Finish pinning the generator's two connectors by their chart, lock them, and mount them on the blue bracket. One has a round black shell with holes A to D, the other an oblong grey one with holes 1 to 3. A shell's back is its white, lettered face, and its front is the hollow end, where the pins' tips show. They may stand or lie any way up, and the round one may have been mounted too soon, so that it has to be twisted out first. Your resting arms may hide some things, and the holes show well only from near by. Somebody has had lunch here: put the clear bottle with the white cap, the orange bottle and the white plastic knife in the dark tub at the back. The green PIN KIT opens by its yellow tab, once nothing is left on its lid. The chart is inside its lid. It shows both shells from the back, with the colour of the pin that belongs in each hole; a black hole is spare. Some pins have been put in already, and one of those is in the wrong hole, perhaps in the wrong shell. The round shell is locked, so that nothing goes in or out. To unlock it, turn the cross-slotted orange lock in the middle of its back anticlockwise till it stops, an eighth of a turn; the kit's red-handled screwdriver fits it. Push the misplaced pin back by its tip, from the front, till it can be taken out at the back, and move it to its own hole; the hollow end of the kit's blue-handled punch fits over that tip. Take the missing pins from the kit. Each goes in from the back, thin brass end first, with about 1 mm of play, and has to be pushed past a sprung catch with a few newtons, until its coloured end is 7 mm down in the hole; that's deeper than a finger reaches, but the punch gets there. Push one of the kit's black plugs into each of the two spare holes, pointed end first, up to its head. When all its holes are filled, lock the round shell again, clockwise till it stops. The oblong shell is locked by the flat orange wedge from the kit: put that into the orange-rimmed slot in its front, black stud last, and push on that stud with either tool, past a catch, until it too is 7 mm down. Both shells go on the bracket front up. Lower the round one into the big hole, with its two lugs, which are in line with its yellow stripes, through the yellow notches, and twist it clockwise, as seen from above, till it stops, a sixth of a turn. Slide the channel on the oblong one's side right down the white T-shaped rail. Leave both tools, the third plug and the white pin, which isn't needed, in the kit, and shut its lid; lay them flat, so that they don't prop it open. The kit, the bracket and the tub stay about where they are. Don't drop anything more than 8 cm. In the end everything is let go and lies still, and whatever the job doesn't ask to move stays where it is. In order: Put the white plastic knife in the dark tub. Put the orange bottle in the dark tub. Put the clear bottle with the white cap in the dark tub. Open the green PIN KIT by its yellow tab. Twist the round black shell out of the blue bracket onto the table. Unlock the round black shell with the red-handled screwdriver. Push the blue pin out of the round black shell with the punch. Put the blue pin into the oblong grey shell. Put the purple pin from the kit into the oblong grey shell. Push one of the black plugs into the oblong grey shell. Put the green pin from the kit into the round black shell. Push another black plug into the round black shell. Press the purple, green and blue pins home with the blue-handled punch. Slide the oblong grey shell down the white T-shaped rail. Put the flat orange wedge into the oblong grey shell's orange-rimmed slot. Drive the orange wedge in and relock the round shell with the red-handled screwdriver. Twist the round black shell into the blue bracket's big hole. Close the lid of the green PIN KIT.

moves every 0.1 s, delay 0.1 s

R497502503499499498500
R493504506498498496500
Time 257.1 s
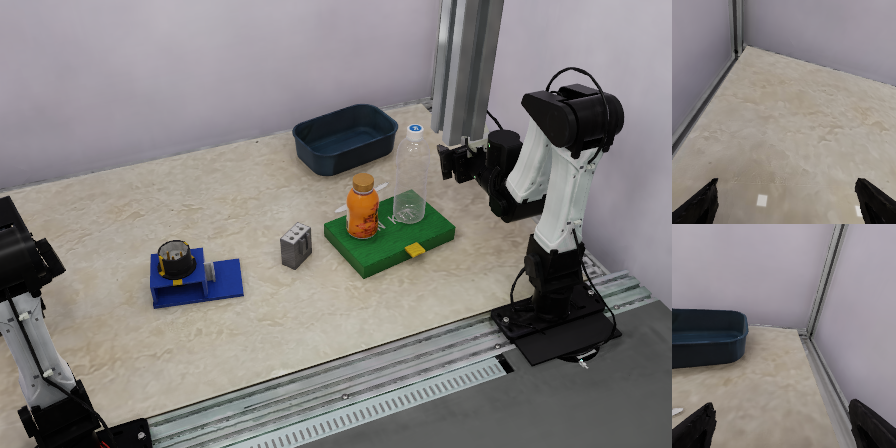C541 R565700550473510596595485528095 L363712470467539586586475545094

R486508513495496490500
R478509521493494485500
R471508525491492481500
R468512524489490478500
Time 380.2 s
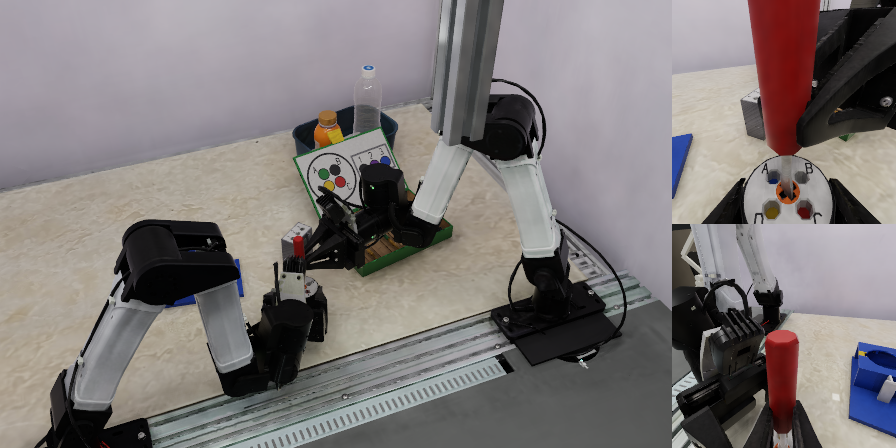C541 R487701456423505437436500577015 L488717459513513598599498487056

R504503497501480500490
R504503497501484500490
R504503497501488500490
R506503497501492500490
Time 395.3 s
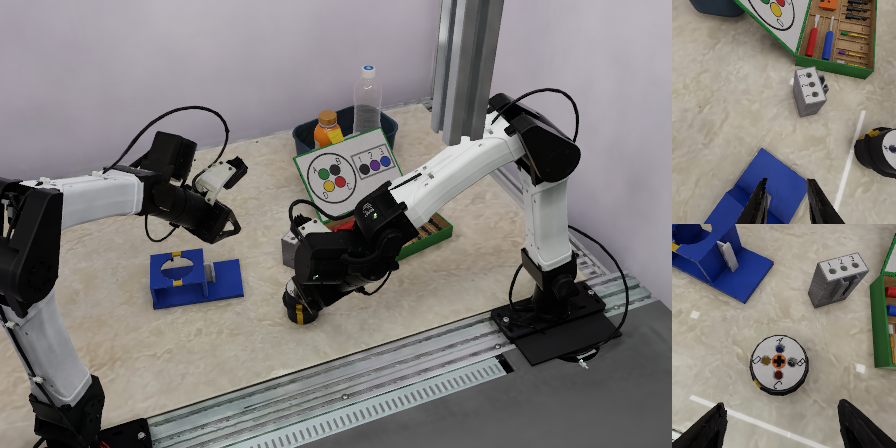C541 R493708452457574552576498565079 L457698478547573550573500432026

R496498500504504504500
R496501499504503503500
R496501498503502503500
R496499499503501503500
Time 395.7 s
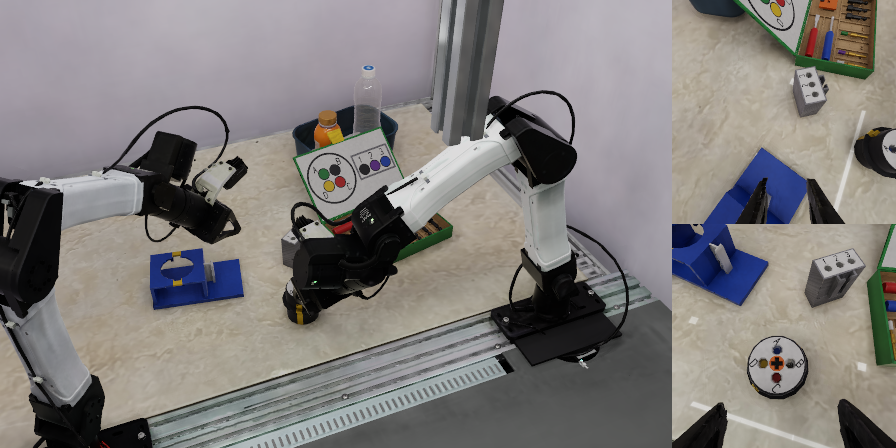C541 R493710452458573554578499562079 L457698478547573550573500432026

R497497499503501503500
R497495499504501503500
R497494500504501502500
R498495500504501502500
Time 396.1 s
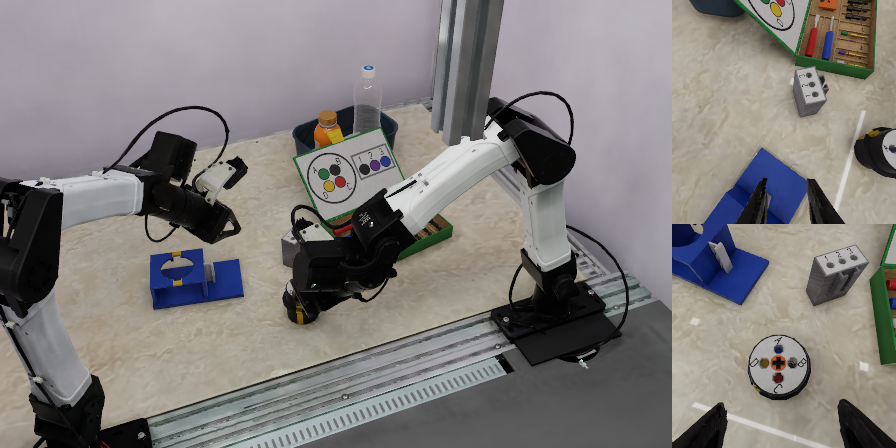C541 R492710452457573554578500562079 L457698478547573550573500432026

R498495500504501502500
R498495499503501502500
R498495500
R498495500
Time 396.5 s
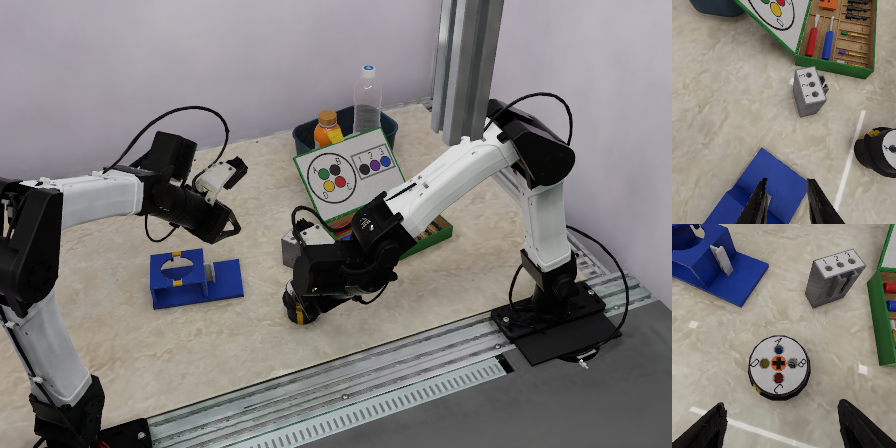C541 R492710452457571556579499562079 L457698478547573550573500432026

R498496501
R498496500
R498497499
R499498499
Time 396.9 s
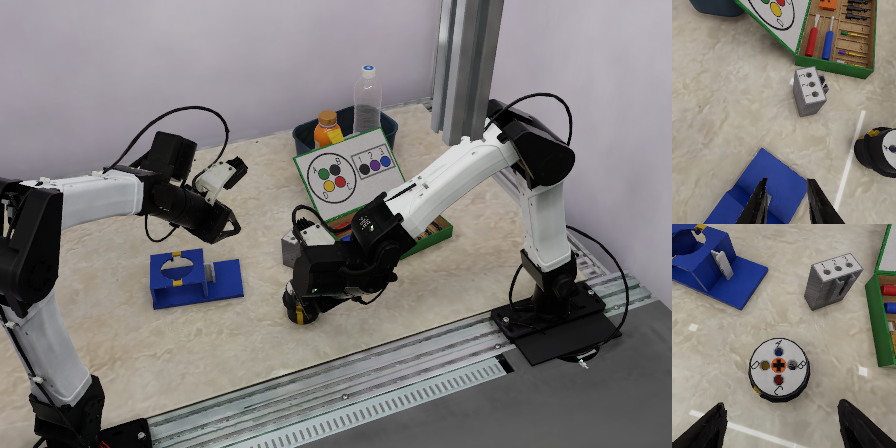C541 R492709452456570557579500561079 L457698478547573550573500432026

R500499500
hold
hold
hold
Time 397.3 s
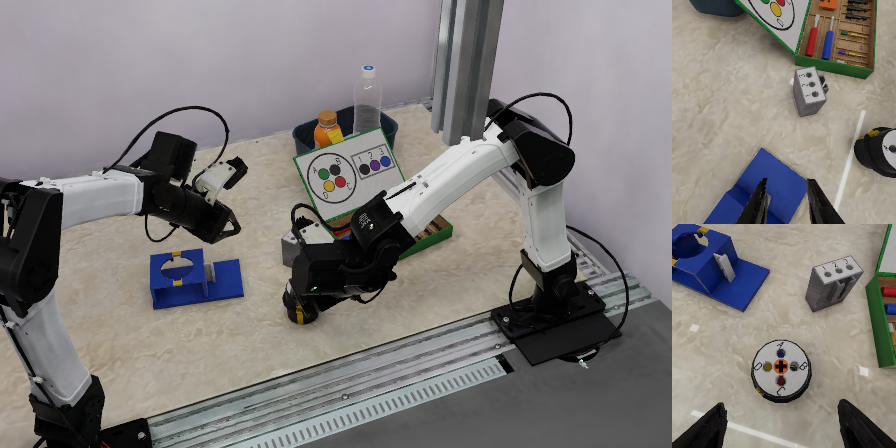C541 R492709452456570557579500561079 L457698478547573550573500432026

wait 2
R498503503
R497505505
R493512510
R489517513
R490518514
R492519513
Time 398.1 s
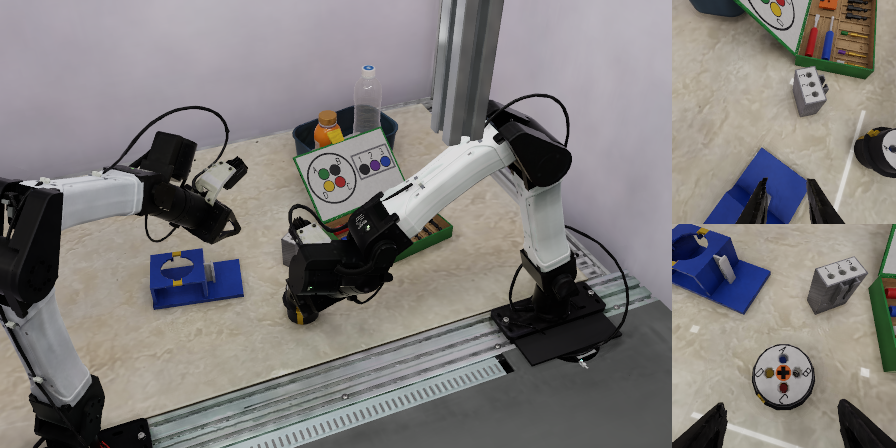C541 R490710454456569557579500561079 L457698478547573550573500432026

R494518510
R494518508
R495518508498498498500
R497516507498498498500
